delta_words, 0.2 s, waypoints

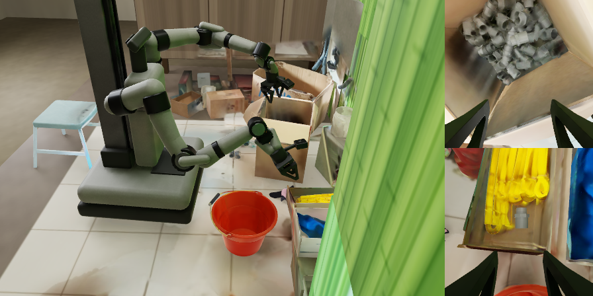R 271 860 1079, 60 79 -9, 11 -19 -98, 43. L 243 766 1531, 17 98 0, -73 13 -67, 59. Camera 1165, 0 56 83, 100 0 0

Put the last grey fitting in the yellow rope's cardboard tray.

R left 9 up 3 near 2 tipleft 1 open 1 L right 0 tipaway 0 close 1
